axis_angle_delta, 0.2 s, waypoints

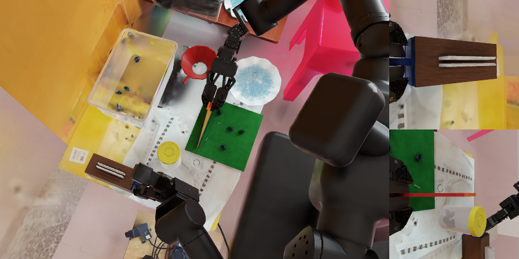R 353 -168 93, 4 87 -50, 100 -5 0, 4. L 489 144 56, 62 -3 -79, -6 -100 0, 12. Camera 252 300 1317, 10 -29 -95, -95 -32 0

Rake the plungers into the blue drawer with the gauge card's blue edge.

right position: 0.0 0.0 0.0; gripper: 0.0
left position: 0.0 0.0 0.0; gripper: 0.3
